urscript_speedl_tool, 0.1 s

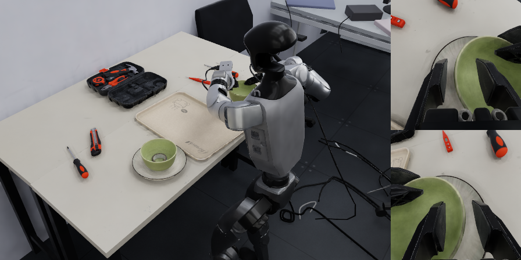R 223 846 1373, -68 61 41, 64 23 73, 36. L 146 845 1349, 28 60 75, 96 -21 -19, 37. Camera 918, 0 63 78, 100 0 0

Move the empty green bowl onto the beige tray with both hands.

speedl(in_tool([0.005, 0.005, -0.003, -0.05, -0.02, -0.04]), a=5) # right
rq_move(255) # right
speedl(in_tool([-0.001, -0.011, -0.003, 0.00, 0.00, 0.00]), a=5) # left
rq_move(255) # left
